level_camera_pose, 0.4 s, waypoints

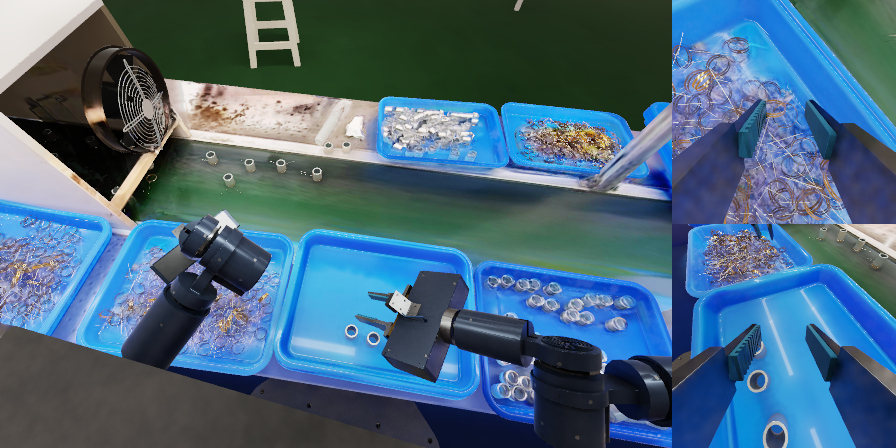R 66 584 186, -67 64 38, 50 1 87, 43. L -310 641 332, -41 84 36, 66 0 75, 36. Base. Head 14 57. Camera 676, 1 85 53, 100 -1 0
R517646296433564538550501587043 L423660333459584536566500575036 B500500500 E500500

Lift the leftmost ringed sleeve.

L423660332459584535566501575042 E499499
